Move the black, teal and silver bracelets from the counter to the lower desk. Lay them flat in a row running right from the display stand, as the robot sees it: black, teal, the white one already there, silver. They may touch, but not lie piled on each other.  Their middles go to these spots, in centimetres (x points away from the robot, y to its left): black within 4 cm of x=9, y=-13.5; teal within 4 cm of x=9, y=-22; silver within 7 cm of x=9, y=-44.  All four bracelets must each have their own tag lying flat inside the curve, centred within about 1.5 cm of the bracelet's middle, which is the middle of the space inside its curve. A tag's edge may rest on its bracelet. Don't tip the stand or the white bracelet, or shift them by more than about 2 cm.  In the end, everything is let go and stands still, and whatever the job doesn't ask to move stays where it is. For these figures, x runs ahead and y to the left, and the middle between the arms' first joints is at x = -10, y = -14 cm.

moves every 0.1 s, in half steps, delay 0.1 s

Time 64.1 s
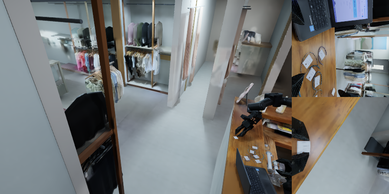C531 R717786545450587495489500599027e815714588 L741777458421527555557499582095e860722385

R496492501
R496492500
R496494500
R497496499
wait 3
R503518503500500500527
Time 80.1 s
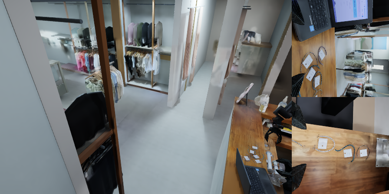C531 R822820554478586454411502545078e892699593 L741777458421527555557499582095e860722385

R542466593503510501516
R539472581503510501511
R517484547503506501507
R503494518
R494496500
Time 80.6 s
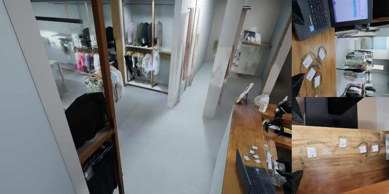C531 R830815569475587457414501551095e902693586 L741777458421527555557499582095e860722385

R494496500
R494496500
R494496500
R496498500
hold
hold
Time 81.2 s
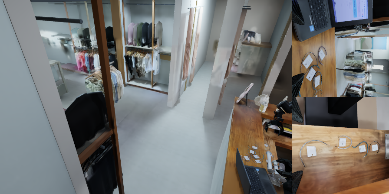C531 R830814569475586457414500551095e902693586 L741777458421527555557499582095e860722385

hold
hold
hold
hold
hold
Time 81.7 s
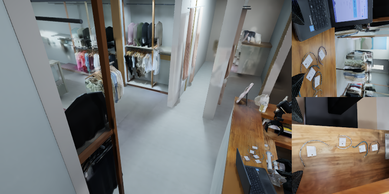C531 R829814569475586457414500551095e902693586 L741777458421527555557499582095e860722385

hold
hold
hold
hold
hold
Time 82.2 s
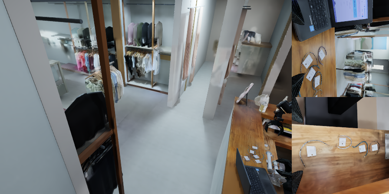C531 R829814569475586457414500551095e902693586 L741777458421527555557499582095e860722385

done
